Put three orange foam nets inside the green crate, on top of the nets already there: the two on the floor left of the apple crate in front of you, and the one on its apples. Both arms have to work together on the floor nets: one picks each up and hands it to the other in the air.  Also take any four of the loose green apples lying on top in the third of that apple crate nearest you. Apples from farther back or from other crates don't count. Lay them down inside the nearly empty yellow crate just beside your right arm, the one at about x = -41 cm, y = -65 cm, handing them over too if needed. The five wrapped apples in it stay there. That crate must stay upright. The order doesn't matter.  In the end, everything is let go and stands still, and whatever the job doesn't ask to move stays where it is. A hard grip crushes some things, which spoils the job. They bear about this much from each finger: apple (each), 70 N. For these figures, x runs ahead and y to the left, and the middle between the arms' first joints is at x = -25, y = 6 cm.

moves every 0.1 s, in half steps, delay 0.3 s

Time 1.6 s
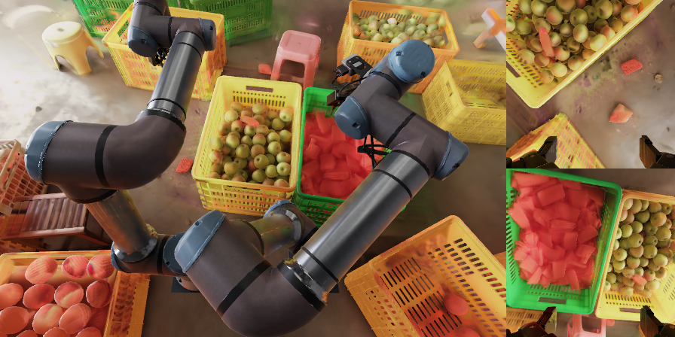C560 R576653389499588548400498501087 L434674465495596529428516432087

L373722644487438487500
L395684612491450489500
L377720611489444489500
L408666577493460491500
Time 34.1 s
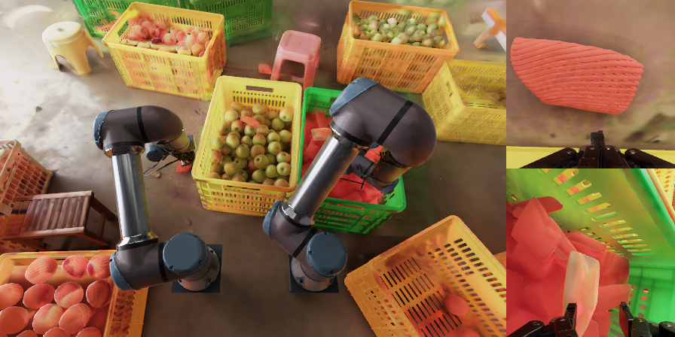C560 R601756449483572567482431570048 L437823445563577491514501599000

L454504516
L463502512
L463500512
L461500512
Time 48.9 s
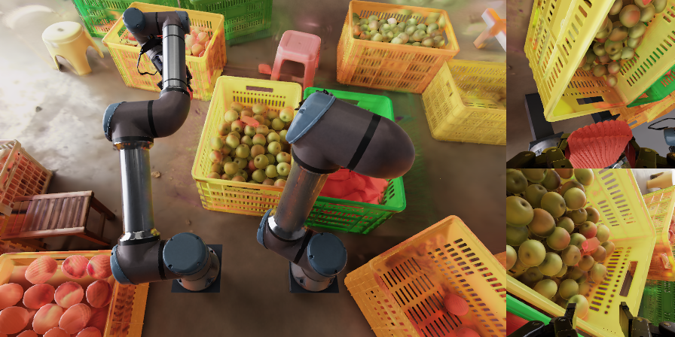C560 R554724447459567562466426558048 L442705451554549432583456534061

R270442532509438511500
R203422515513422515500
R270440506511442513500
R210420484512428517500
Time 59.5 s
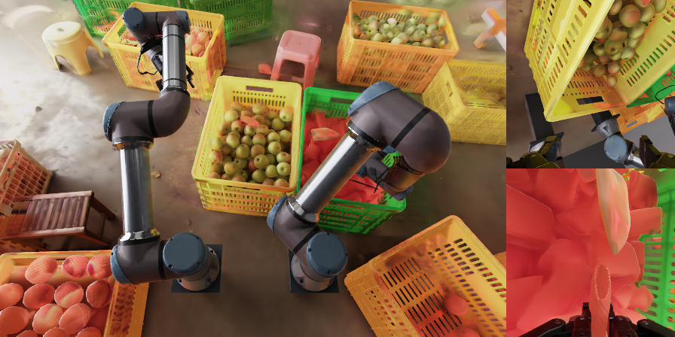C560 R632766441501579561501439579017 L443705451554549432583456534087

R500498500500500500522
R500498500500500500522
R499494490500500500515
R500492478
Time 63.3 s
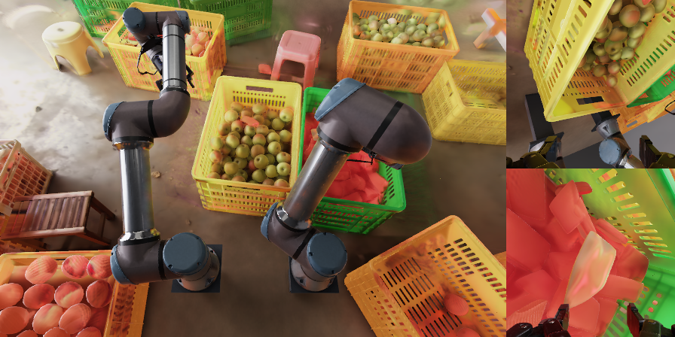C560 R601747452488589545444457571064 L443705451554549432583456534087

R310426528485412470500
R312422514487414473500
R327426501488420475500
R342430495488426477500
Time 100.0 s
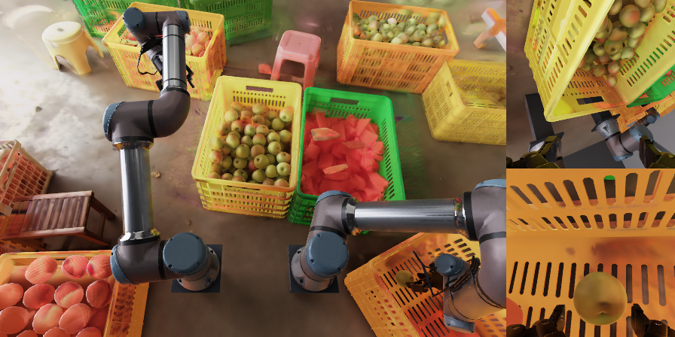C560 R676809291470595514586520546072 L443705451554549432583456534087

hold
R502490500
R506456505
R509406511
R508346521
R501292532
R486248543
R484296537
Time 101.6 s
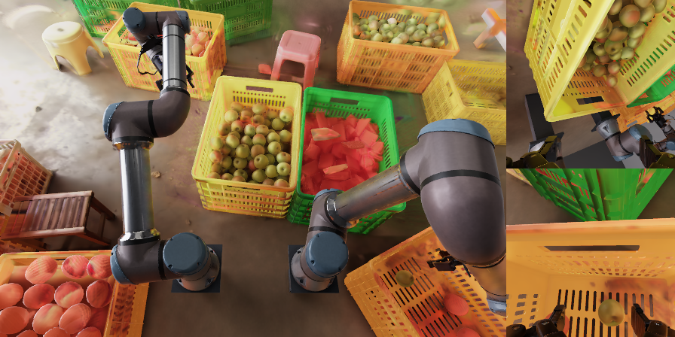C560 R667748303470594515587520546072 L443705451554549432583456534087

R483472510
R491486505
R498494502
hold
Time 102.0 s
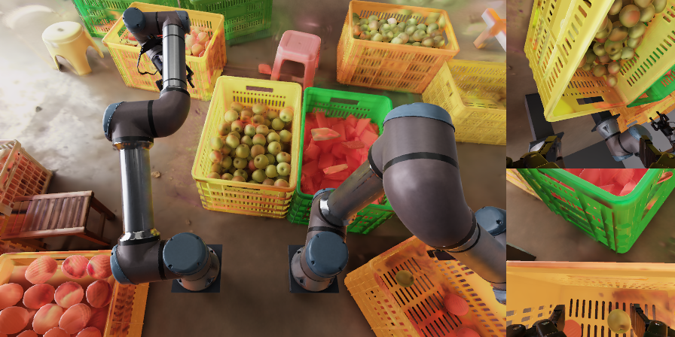C560 R661737306470594515587520546072 L443705451554549432583456534087

hold
hold
R502500504500498500500
R500500520500488498500
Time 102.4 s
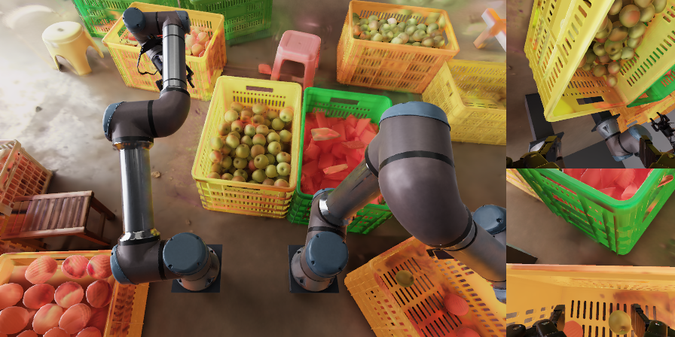C560 R661736307470594515587520546072 L443705451554549432583456534087

R496502542500474496500
R491504569503456494500
R484504599503436492500
R474506628505416490500
R459506655507398491500
R445506677509380489500
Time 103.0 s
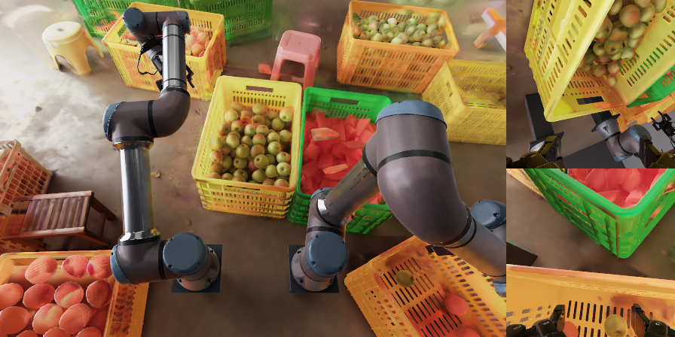C560 R660736313470595512581518556072 L443705451554549432583456534087

R425506696509366489500
R405506710511352489500
R382506720511342491500
R358504723511332493500
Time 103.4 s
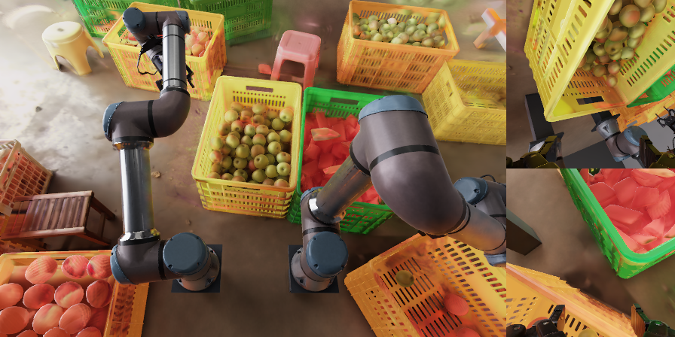C560 R655737332471596502549513586072 L443705451554549432583456534087

R383504669509370495500
R365504666509364495500
R344502662508358497500
R313502669506340497500
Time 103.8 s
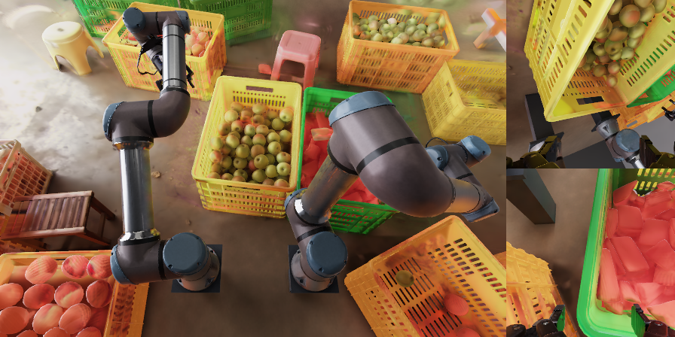C560 R641737358478597489486508599072 L443705451554549432583456534087

R347502632504372498500
R325502628504364498500
R308500618504360498500
R280500615502346500500
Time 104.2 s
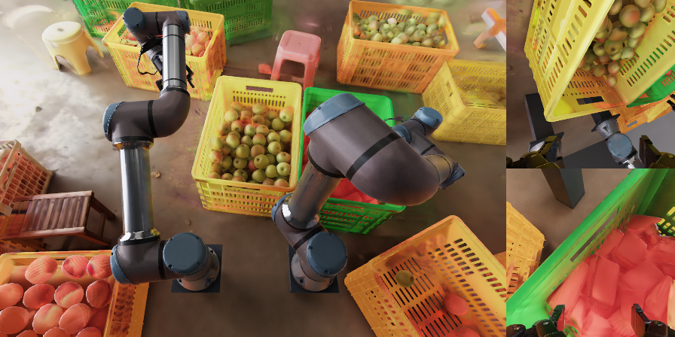C560 R623737378488598482433506574072 L443705451554549432583456534087

R321500587502378500500
R308498576500372500500
R299498563500372500500
R282498553500364498500
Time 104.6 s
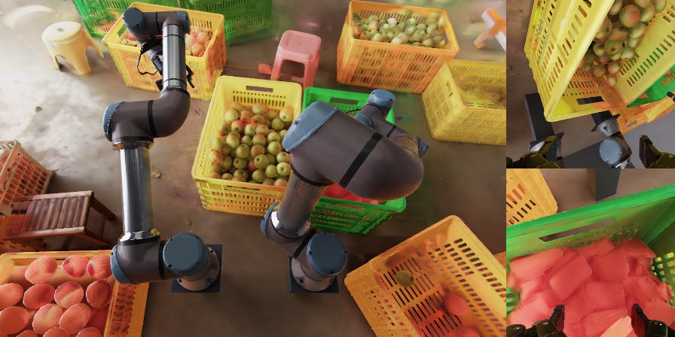C560 R600737392500598480403505526072 L443705451554549432583456534087

R275498542498360498500
R278496529498364498500
R294496514496374498500
R315496504496388498500
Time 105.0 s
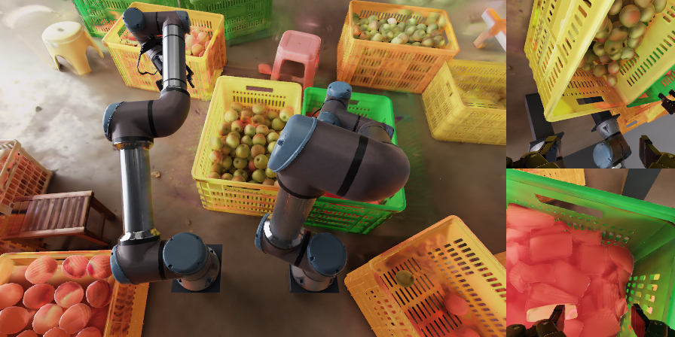C560 R576737400510598483404505472072 L443705451554549432583456534087

R342498495496404498500
R374498492498424498500
R410498491498446498500
R442500492500466498500
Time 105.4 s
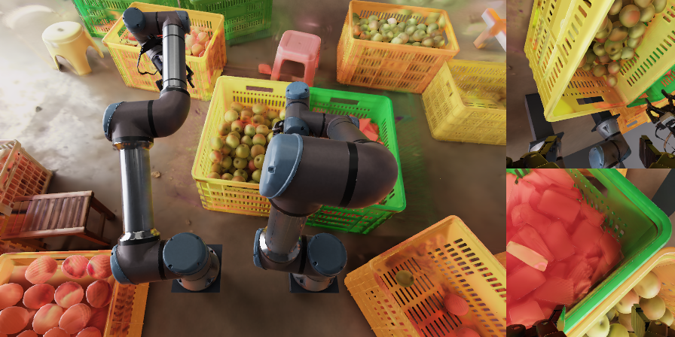C560 R551736402518598489430505429072 L443705451554549432583456534087

R468500495500480498500
R484500498500490498500
R494500499
hold
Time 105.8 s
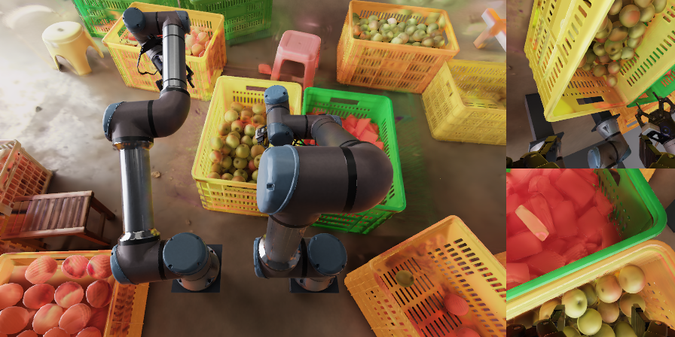C560 R541736401521598493447505415072 L443705451554549432583456534087

hold
R495518510500496500500
R485564535500490500500
R468628559498482500500
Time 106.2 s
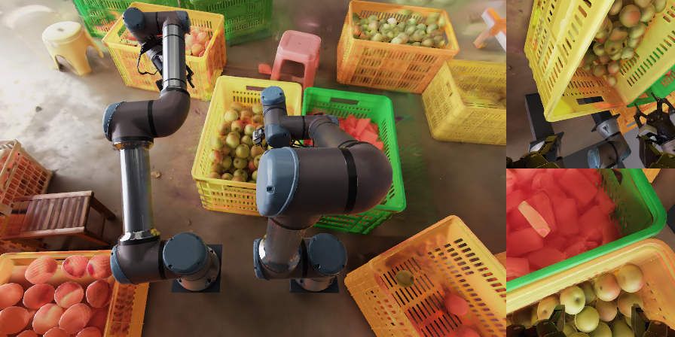C560 R540736401521597494449506414072 L443705451554549432583456534087

R450694578498476500500
R438738578498470500500
R450698557498476500500
R452694542498476498500
R461656524500482498500
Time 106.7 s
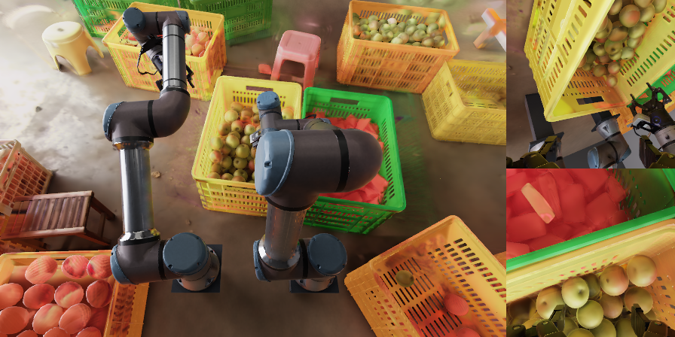C560 R536752408522597495456505410072 L443705451554549432583456534087

R473612513500488500500
R483572506500492500500
R492540503
R496520502
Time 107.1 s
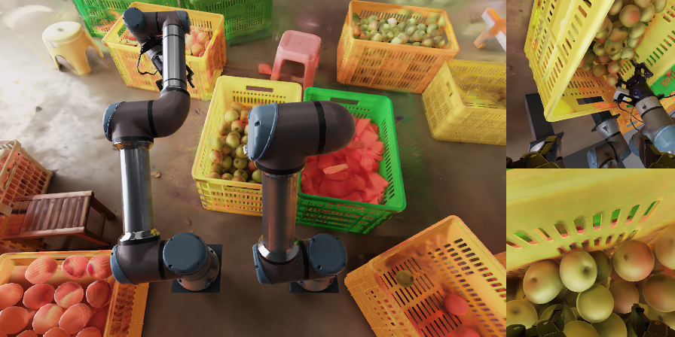C560 R530774413523597497465505407072 L443705451554549432583456534087

R498512500
R500506500
R500504500
hold
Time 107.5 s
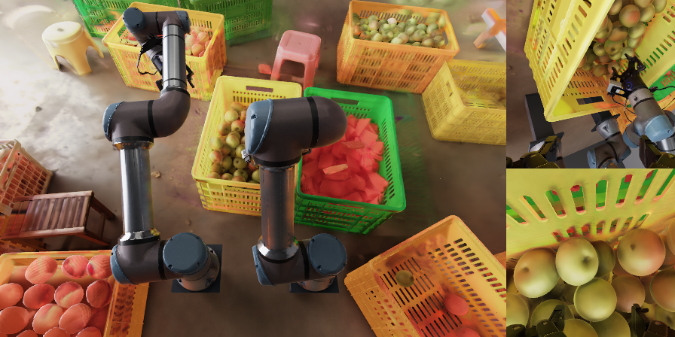C560 R529778414523597497467505406072 L443705451554549432583456534087

hold
R504510500
R508522503
R510526503
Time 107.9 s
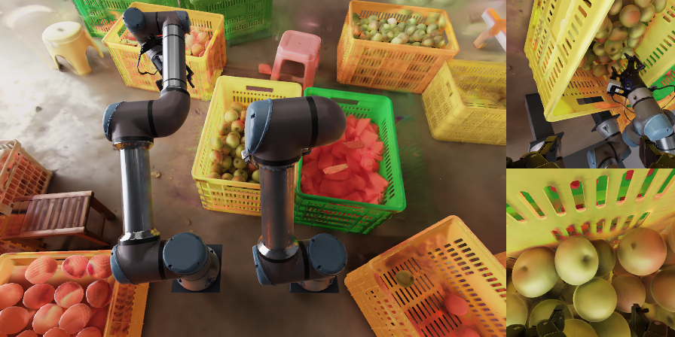C560 R529779414523597497467505406072 L443705451554549432583456534087

R510534503
R512538501
R512542499
R512544499
R512546497
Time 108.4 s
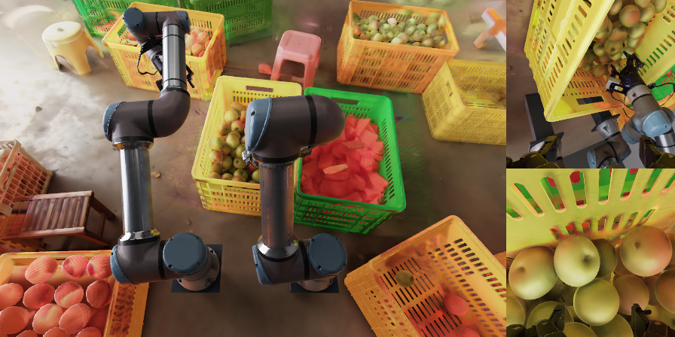C560 R530783414523597497467505406072 L443705451554549432583456534087

R512546497
R512544497
R510534497
R506522497
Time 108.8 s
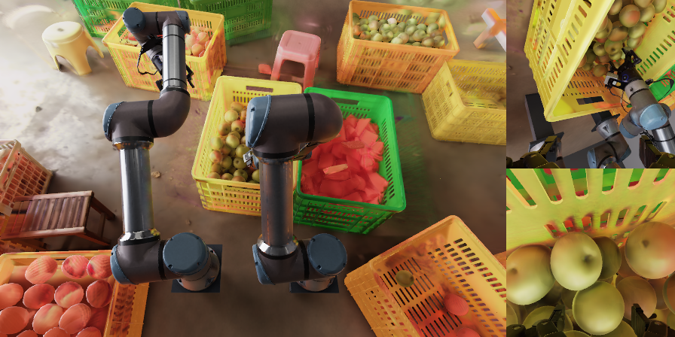C560 R531788414523597497467505406072 L443705451554549432583456534087

R504512496
R502506498500500500460
R502502498500500500460
R502500498500500500460
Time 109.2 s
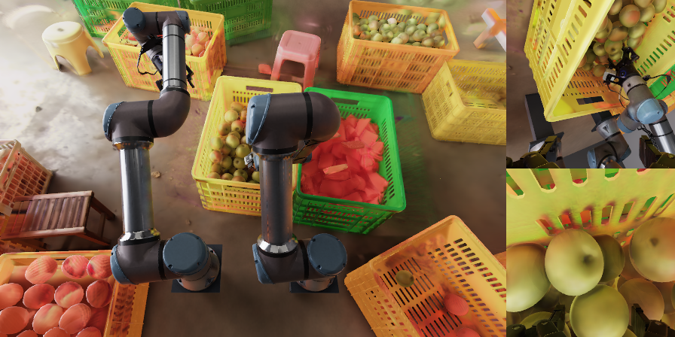C560 R532792414523597497467505406072 L443705451554549432583456534087

hold
R502500500500500500460
R502500500500500500460
R502500500500500500460
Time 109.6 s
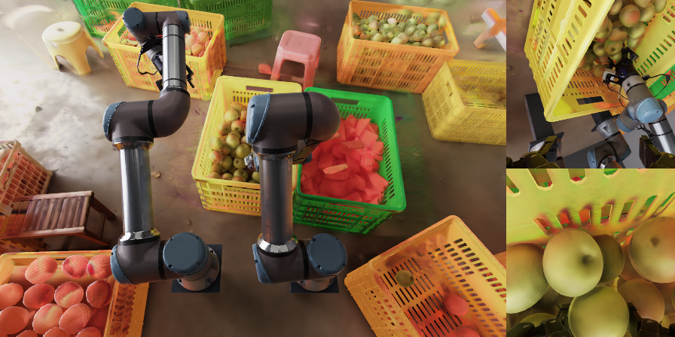C560 R532792414523597497467505406061 L443705451554549432583456534087

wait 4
R496488498
R490476497
R486466497
R482458494
R480454496
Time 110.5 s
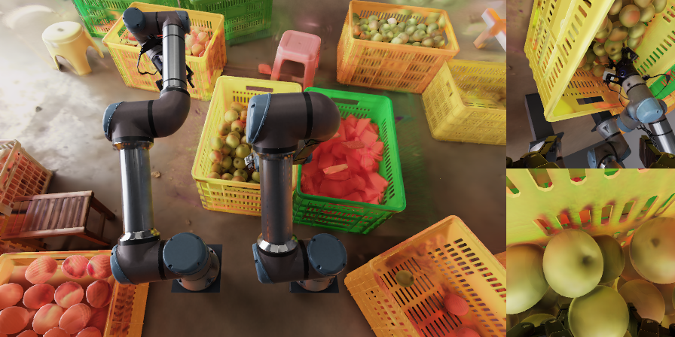C560 R532792414522597497467505406061 L443705451554549432583456534087

R478452496
R478452496
R482460496
R486472499
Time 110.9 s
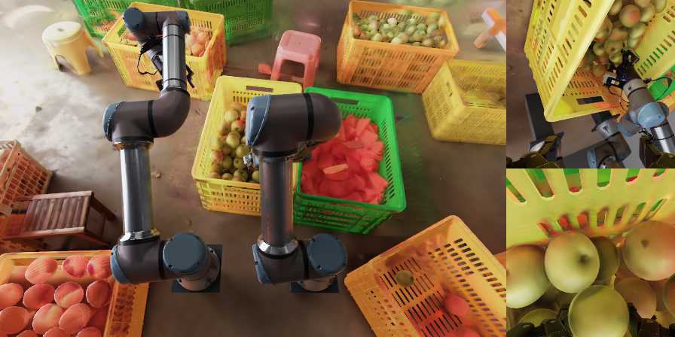C560 R530787413523597497467505406061 L443705451554549432583456534087

R490482499
R494490499
R496492502
R496494502
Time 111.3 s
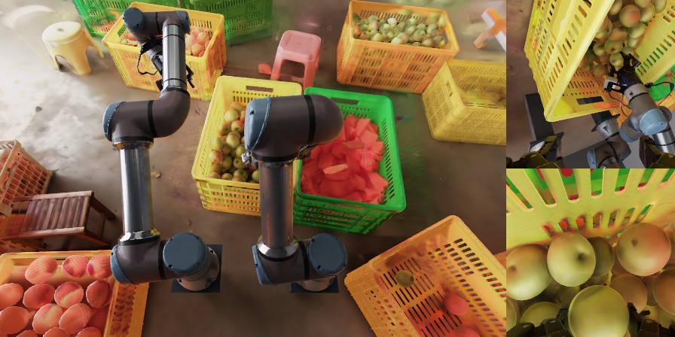C560 R529783412523597497467505406061 L443705451554549432583456534087

R496496502
R496498502
R498498502
hold
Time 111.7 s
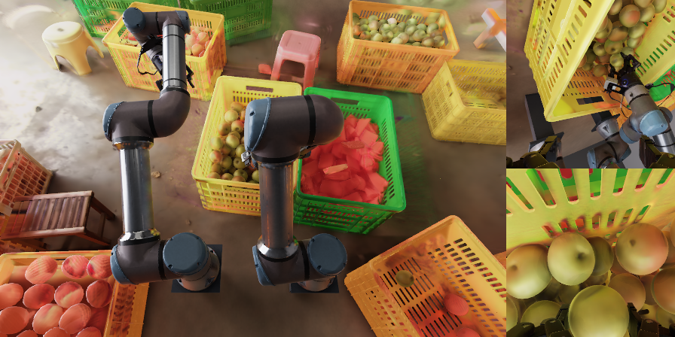C560 R528783412523597497467505406061 L443705451554549432583456534087

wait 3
R504488498
R514452499
R527400495
R544346484
R557298469
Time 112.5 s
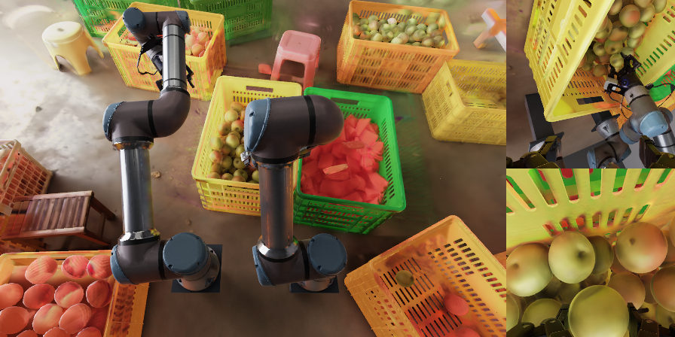C560 R528781413522597497467505406061 L443705451554549432583456534087

R567268448498502498490
R569260428
R554316437
R549334426
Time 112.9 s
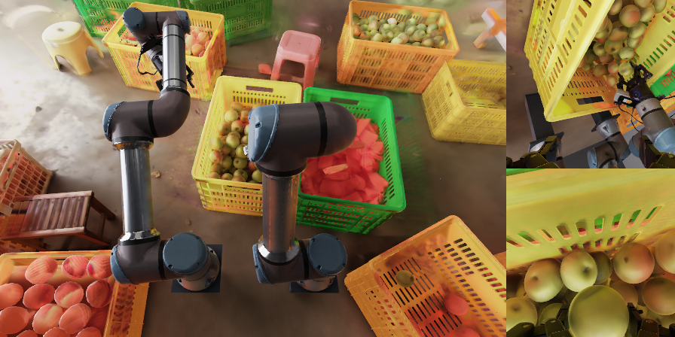C560 R533762411522597497467505406061 L443705451554549432583456534087

R541362426
R534390435
R525424452
R515456469
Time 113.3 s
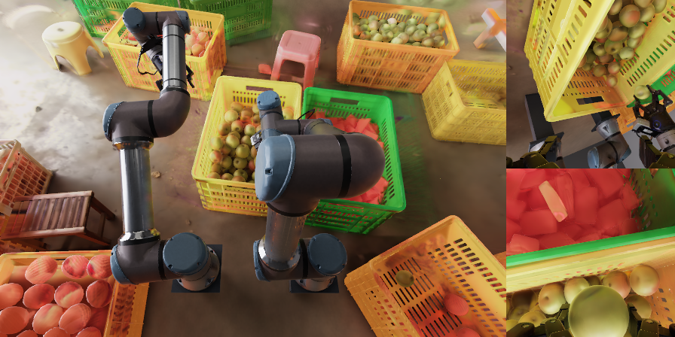C560 R540738403523597497466505406061 L443705451554549432583456534087

R510478483
R505490490
R503498494
hold
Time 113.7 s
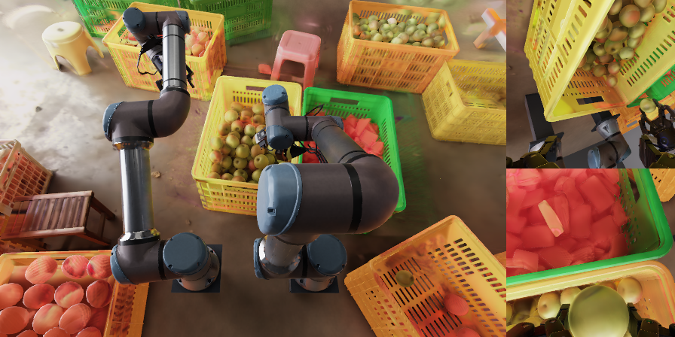C560 R543729398523597497466505406061 L443705451554549432583456534087

R500504500
R500504502
R500504504
R500504504
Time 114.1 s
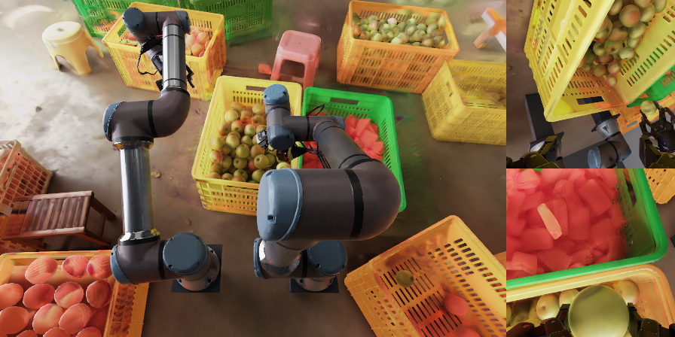C560 R543728397523597496466505406061 L443705451554549432583456534087

R500504504
hold
hold
hold
R504498500502502500490
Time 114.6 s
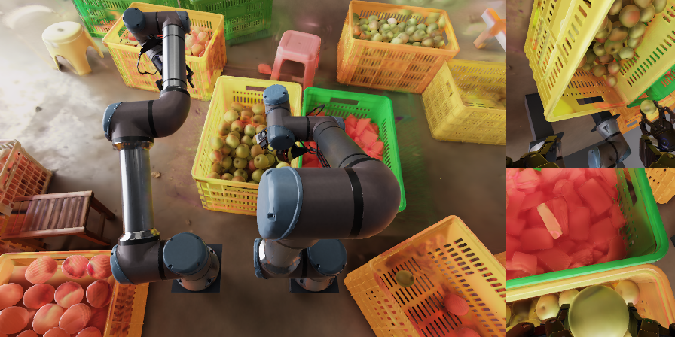C560 R543729397523597496466505406061 L443705451554549432583456534087

R520498502500506500490
R546498504500510500490
R580498508498518502490
R614498507498524502490
R648498504496532504490
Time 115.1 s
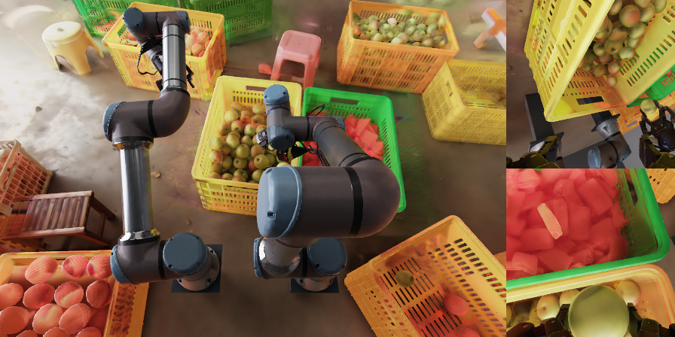C560 R544729398523597496465505407061 L443705451554549432583456534087

R681498495496540504490
R709498484496546504490
R732500466493550505490
R750500446493556505490
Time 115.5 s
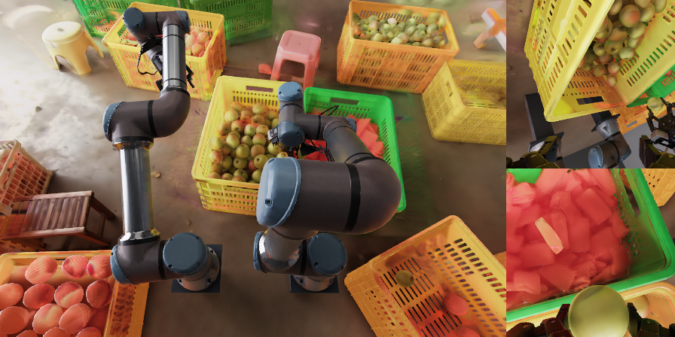C560 R559729399522597493455503411061 L443705451554549432583456534087

R696500451495544506490
R704500429495546506490
R712500408497550506490
R731500378497556508490
